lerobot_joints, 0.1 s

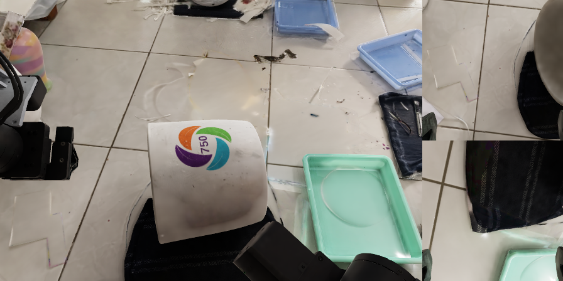R joints 48 52 54 -77 10 -56, 129 -98 171, 29 7 -96, 93 22 30, 97. L joints 13 79 99 -84 6 11, 280 248 310, 45 0 -89, 1 -100 1, 98. Camera 3 2 702, 63 0 -78, 0 -100 0
{"right_j1.pos": 48.4, "right_j2.pos": 52.5, "right_j3.pos": 54.0, "right_j4.pos": -77.2, "right_j5.pos": 9.8, "right_j6.pos": -56.0, "right_grip.pos": 99, "left_j1.pos": 13.3, "left_j2.pos": 79.1, "left_j3.pos": 99.2, "left_j4.pos": -84.4, "left_j5.pos": 6.0, "left_j6.pos": 11.4, "left_grip.pos": 99}

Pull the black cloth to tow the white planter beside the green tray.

{"right_j1.pos": 48.1, "right_j2.pos": 52.7, "right_j3.pos": 54.2, "right_j4.pos": -77.1, "right_j5.pos": 10.3, "right_j6.pos": -55.6, "right_grip.pos": 100, "left_j1.pos": 13.3, "left_j2.pos": 79.1, "left_j3.pos": 99.2, "left_j4.pos": -84.4, "left_j5.pos": 6.0, "left_j6.pos": 11.4, "left_grip.pos": 100}
